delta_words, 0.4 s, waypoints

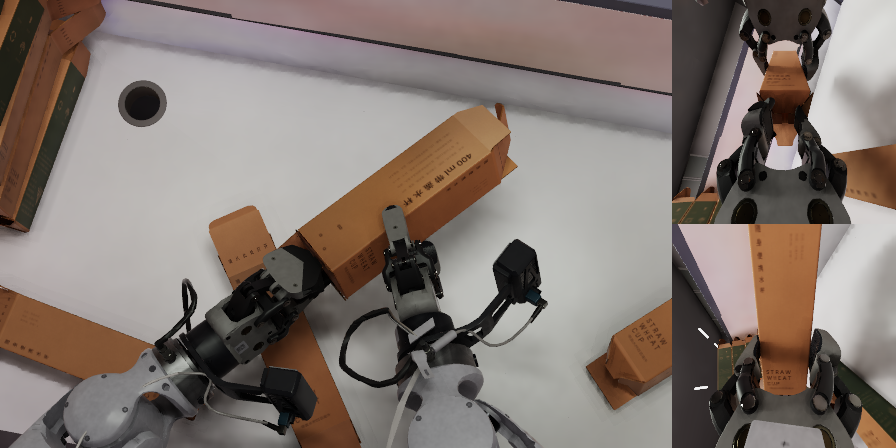R 65 1094 215, -17 36 91, 25 91 -32, 67. L -24 1102 171, 79 0 61, 25 91 -32, 25. Camera 1293, 0 98 20, 100 0 0

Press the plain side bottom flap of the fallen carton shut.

R left 1 near 1 tipaway 0 close 4 L left 23 down 2 near 11 cw 1 close 13
